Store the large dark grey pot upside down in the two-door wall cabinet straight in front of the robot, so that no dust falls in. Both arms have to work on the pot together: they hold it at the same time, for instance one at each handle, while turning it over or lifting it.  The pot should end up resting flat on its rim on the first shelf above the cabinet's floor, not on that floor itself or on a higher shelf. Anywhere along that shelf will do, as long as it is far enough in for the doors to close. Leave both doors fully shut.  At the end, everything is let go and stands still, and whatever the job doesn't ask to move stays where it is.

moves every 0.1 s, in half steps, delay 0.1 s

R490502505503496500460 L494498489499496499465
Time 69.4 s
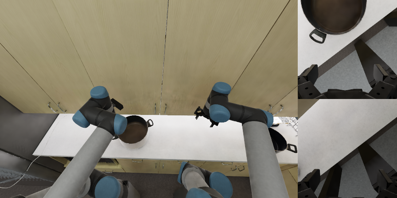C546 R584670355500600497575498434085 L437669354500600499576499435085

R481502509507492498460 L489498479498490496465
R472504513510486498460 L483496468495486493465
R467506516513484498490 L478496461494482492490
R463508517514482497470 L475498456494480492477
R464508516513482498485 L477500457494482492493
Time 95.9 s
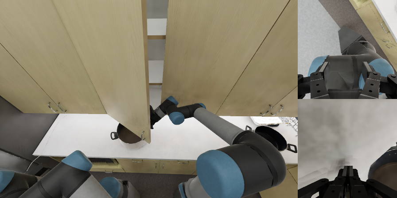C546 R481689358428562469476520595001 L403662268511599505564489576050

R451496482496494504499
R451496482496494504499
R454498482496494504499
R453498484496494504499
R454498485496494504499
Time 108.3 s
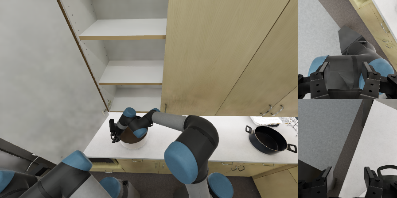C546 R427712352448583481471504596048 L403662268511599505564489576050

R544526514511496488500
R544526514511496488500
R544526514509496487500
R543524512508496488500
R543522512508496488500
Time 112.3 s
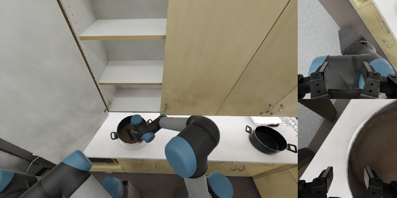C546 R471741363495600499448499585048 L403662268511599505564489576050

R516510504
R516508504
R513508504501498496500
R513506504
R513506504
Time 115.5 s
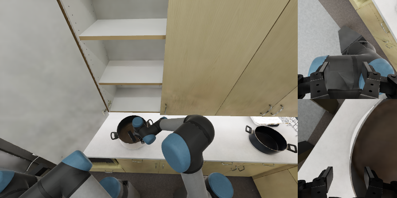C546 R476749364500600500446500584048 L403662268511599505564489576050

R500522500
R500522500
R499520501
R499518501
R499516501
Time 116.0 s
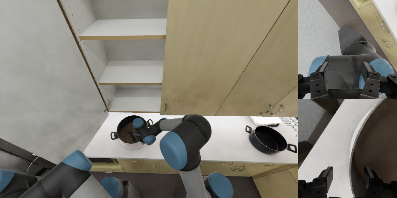C546 R476753364500600500445500584048 L403662268511599505564489576050

R499514501
R499514499
R499512499
R499512499
R499510499
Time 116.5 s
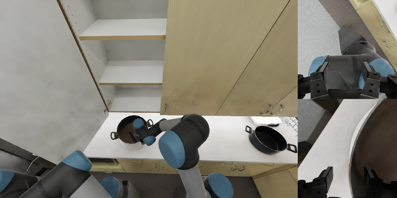C546 R476755364500600500445500584048 L403662268511599505564489576050

R497510500
R497508500
R497508500
R497508500
R497508500
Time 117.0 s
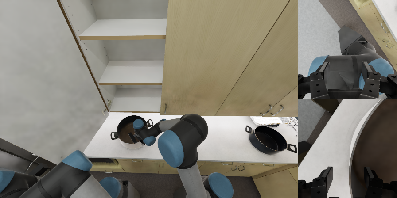C546 R476757364500600500445500584048 L403662268511599505564489576050

R499508501
R499508501
R499508501
R499506499
R499504499500500500460
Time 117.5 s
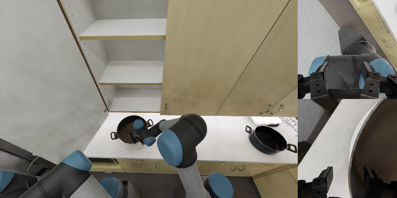C546 R476758364500600500445500584048 L403662268511599505564489576050

R499504499499500499460
R499502499499500499460
hold
R497500500500500500467
R497498500500500500482
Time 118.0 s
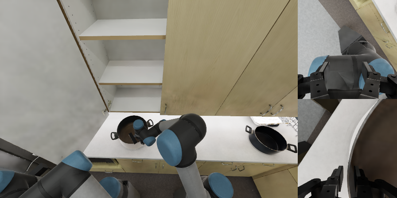C546 R476759364500600499445501584013 L403662268511599505564489576050

R497500500500500500492
R497500500500500500492
R497500500500500500492
hold
hold
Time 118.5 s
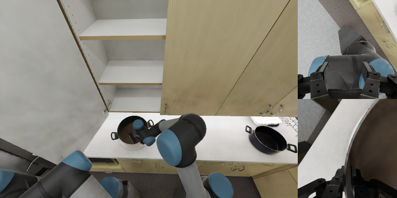C546 R476759364500600499445501584008 L403662268511599505564489576050

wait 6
R501494499
R500490500
R513490498
R524490498
R535492497501502501493
R544492499
R548492501
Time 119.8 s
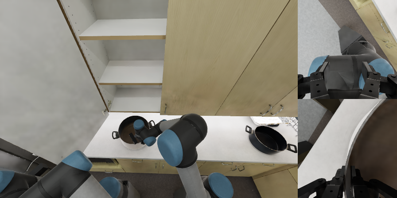C546 R478758363501600499445502584007 L403662268511599505564489576050

R550492499501504501493
R545492501
R547492499
R547494499
R548494501501504501493
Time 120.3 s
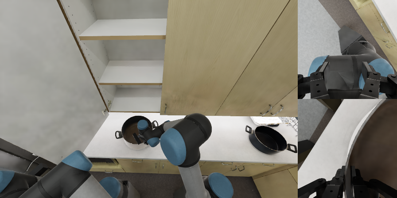C546 R485758363501600499446502584007 L403662268511599505564489576050

R550494502
R551494501
R551492501501504501493
R545492501
R545492501
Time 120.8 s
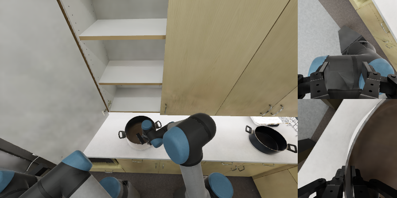C546 R492758362501600498448502585007 L403662268511599505564489576050

R545494501501504501493
R548494501
R550494499
R551494501501504501493
R551494501
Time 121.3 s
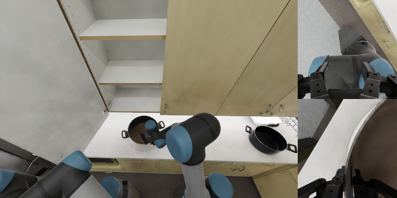C546 R499758361500600498449502586007 L403662268511599505564489576050

R547494499
R547494499
R547494499503504500493
R548494501
R550494499
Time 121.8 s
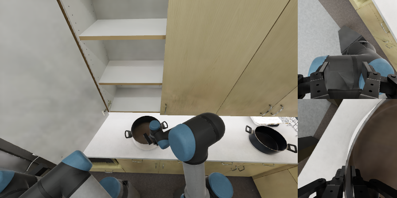C546 R506758361500600498450502587007 L403662268511599505564489576050

R551494501
R551494501501504501493
R548494501
R548494501
R548494501
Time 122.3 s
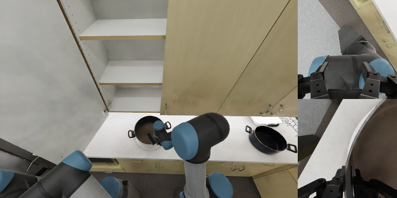C546 R513758360500600498451502587007 L403662268511599505564489576050

R548494501501504501493
R550494499
R550494499
R551494501503504500493
R547494499
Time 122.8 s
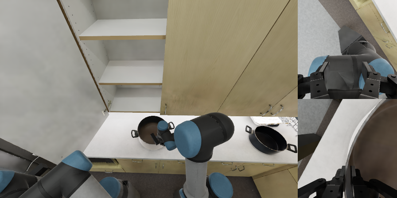C546 R520758359500600498453502588007 L403662268511599505564489576050

R547494499
R548494501
R550494499501504501493
R551494501
R551496501
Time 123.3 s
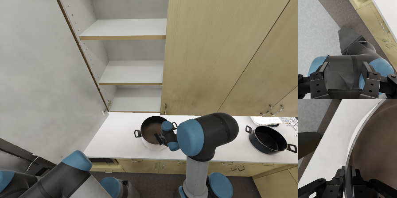C546 R527758359500600499454501589007 L403662268511599505564489576050

R551496501503504500493
R547496499
R547496499
R547494499503504500493
R550494499
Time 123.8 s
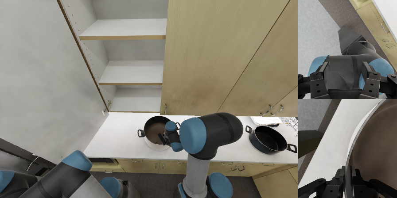C546 R534758358500600499455501589007 L403662268511599505564489576050

R551494501
R552496499501504501493
R552496499
R548496501
R547496499
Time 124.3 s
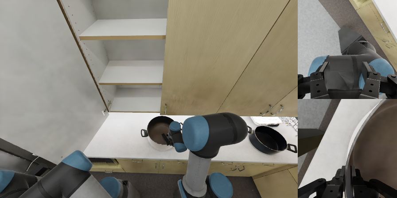C546 R541758357500600499457501590007 L403662268511599505564489576050

R547496499501504499493
R550496499
R550496499
R551494501
R550494499503504500493
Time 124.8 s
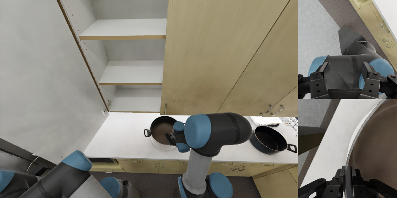C546 R548758357500600498458501591007 L403662268511599505564489576050

R547494499
R537496501
R534496501
R531498501
R530498500
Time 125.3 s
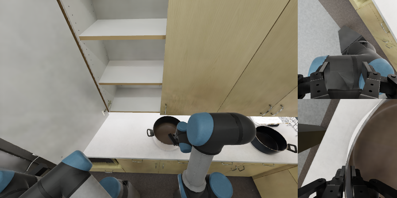C546 R554758356500600499459501591007 L403662268511599505564489576050

R530498500
R528496502501502501493
R526496502
R523496502
R521496500
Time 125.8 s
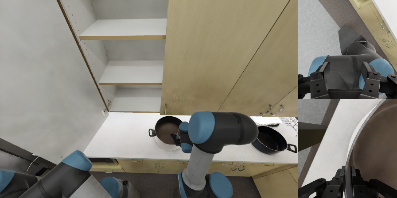C546 R558758356500600499460501592007 L403662268511599505564489576050

R520498502
R518498501501502499493
R517498502
R516496501
R514496502
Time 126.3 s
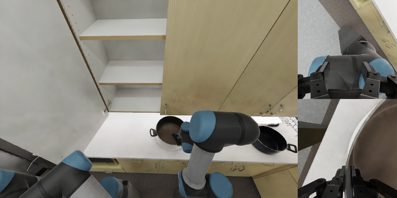C546 R560758356500600499460501592007 L403662268511599505564489576050

R514496502
R513496501
R513498501
R513498501
R511498502
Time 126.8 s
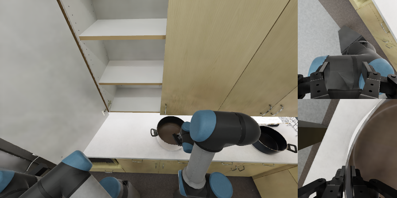C546 R562758356500600498461501592007 L403662268511599505564489576050

R511498502
R511498502
R513498501
R513498501503502500493
R513498501
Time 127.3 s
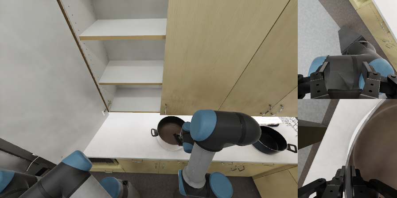C546 R563758356500600499461501592007 L403662268511599505564489576050

R510496501
R509496502
R506496503
R506496503
R503496503
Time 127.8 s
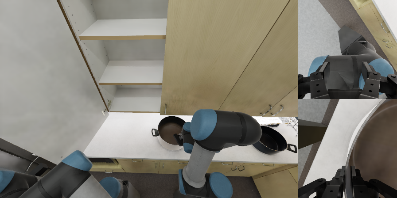C546 R564758356500600499461501592007 L403662268511599505564489576050

R503496503
hold
hold
hold
hold
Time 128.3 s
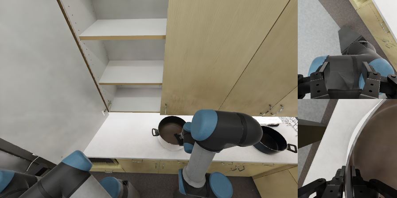C546 R564758356500600500461500592007 L403662268511599505564489576050

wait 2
R500502500500500500538
R500502500500500500538
R500502500500500500538
R499502499499500501538
R499502499497500500525
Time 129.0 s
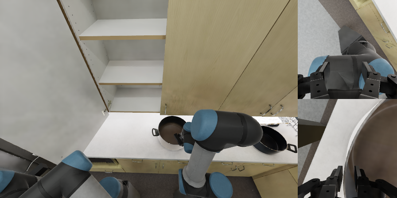C546 R565757356500600500461500592027 L403662268511599505564489576050

R499502499497500500510
hold
hold
hold
hold
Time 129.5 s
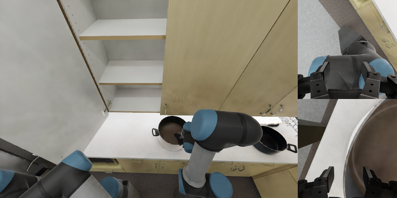C546 R564758356500600499462501592045 L403662268511599505564489576050

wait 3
R500488500 L503506508
R500476500 L508512518501502496500
R500464500 L512518525503502494500
R500456500 L516522530504504490500
R500452500 L516524533504504490500
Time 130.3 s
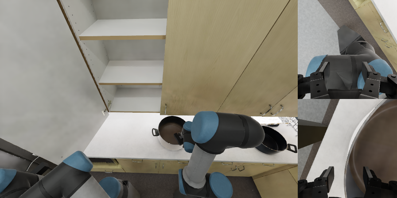C546 R564756356500600499461501592045 L404663269512599505564488576050

R501450501 L516526533504504490500
R501448501 L516526536504504490500
R501452501 L516524533504504490500
R504460504500504503505 L516524533504506490500
R510470507500508506505 L517524535504506490500
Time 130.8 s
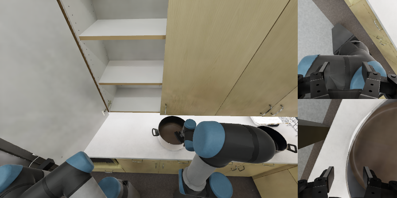C546 R564749356500600499461501592045 L406667274518598506565483574050

R515476508498512509505 L517526537504506490500
R517482511496514510505 L517528537504506490500
R520484510496516510500 L519528539504506490500
R522486512498516511500 L519528539504506490500
R522486512498516511500 L519528539502506489500
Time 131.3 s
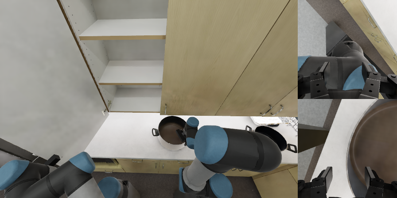C546 R566745357496600497466501594050 L409670280523597507566479572050

R517488511498512509500 L516522530502504491500
R517490511498512509500 L516522530502504491500
R517490511496512510500 L516522530502504491500
R519490509496514510500 L517524532502504491500
R520490510495514512500 L519526536501506490500
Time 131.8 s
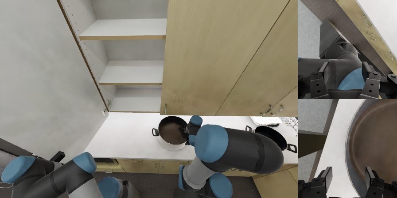C546 R569744358491599496473502596050 L411674285528596508567474570050

R520492510496516513500 L520526537501506490500
R520492510496516513500 L520528537501506490500
R522492509496516513500 L522528539501506490500
R517492508498512509500 L516522530501504493500
R517494508498512509500 L516522530501504493500
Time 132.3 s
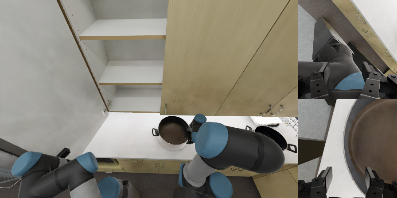C546 R571743359484599494480503598050 L414677290533594508568471567050

R517494508498512509500 L516522530501504493500
R519494509496512510500 L518524533501504493500
R519494509495514512500 L520526534502506491500
R520494508495514512500 L521526536501506490500
R520496508495516512500 L523528537501506490500
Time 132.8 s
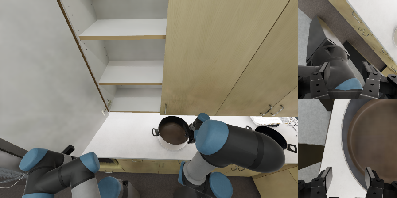C546 R574742360479598493486504599050 L417680295536593508568468565050

R520496508495516512500 L523528537501506490500
R516498506496512510500 L517522529501504493500
R516498506496512510500 L517522529501504493500
R516498506496512510500 L518522530501504493500
R519498506495514512500 L520524532501504493500
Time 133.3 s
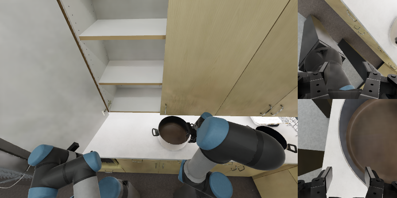C546 R576742361474596492492506599050 L419684299540591508569464563050

R519498506495514512500 L523526534501506493500
R520498508494514513500 L524526536501506493500
R520498508494514513500 L524528536501506493500
R520498508494514513500 L524528536501506493500
R516498506496512510500 L518522527500504494500
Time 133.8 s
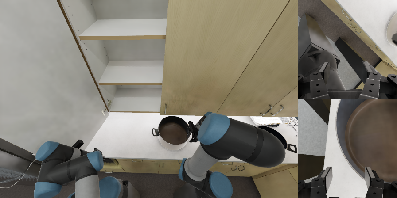C546 R578742361467594491498509600050 L423687305544590508569461561050

R517500505496512510500 L518522527500504494500
R517500505496512510500 L520522529500504494500
R517500505495514512500 L523524532501504493500
R517500505495514512500 L524524533503506494500
R519500506495514512500 L526526534503506494500
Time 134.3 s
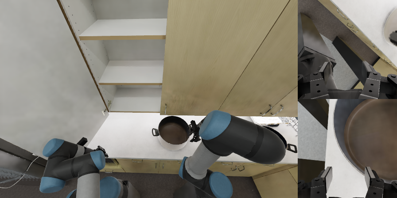C546 R581742362462592490504512599050 L426690309547588507569459559050

R519500506495514512500 L526526534503506494500
R519500506495516512500 L526526534501506493500
R514500505496512510500 L520522526500504494500
R516500504496512510500 L521522527500504494500
R517500505495512512500 L521522527500504494500
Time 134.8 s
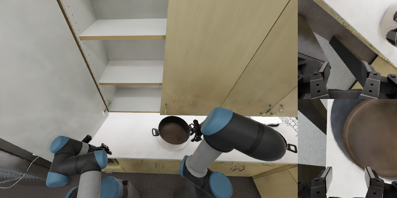C546 R583742363456589490510515598050 L429694314549587507570456557050

R517500505495514512500 L524524530501504496500
R519502506495514512500 L524524533503504494500
R519502506494514513500 L526526534503504494500
R519502506494514513500 L526526534503504494500
R519502506494514513500 L527526533501504493500
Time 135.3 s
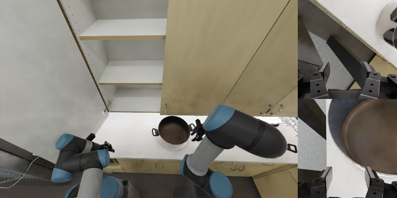C546 R585742363450586491515519597050 L432697319552585506570454555050

R514500505496512510500 L521522525500504494500
R514500505496512510500 L522522526500504494500
R514502505496512510500 L522522526
R517502505495514512500 L524524530501504496500
R517502505495514512500 L525524531503504494500
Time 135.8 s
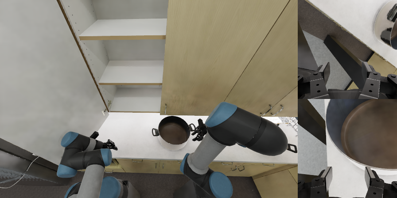C546 R587742364445583491519523595050 L436700323554584506569452553050

R519502506494514513500 L527526533503504494500
R519502506494514513500 L527526533501504493500
R519504506494516513500 L527526533501504493500
R514502505495512509500 L521522525
R514502505495512509500 L522522523
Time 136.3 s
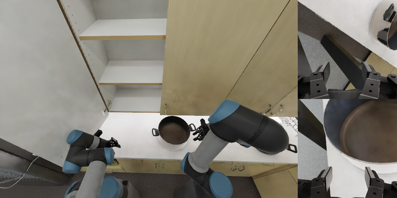C546 R589743365439579492524527593050 L439704328557582506569449551050

R514502505495512509500 L524522524501502496500
R517504505495514512500 L525524529503502494500
R519504506494514513500 L527524530501502493500
R519504506494514513500 L528526531501502493500
R519504506494514513500 L528526531501502493500
